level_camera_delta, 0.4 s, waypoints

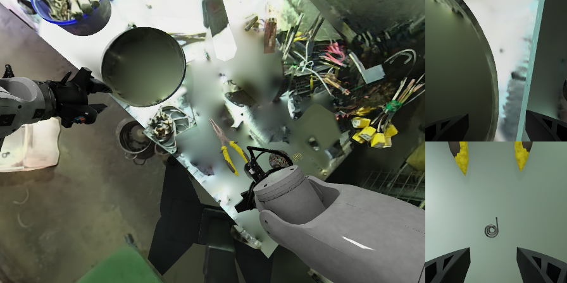R 116 566 -57, 0 100 0, 87 0 49, 33. L -291 527 189, 25 91 34, -52 42 -74, 51. Camera 621, -1 99 14, 100 1 0

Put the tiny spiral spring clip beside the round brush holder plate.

R493539508500499500495 L500500500500500500501
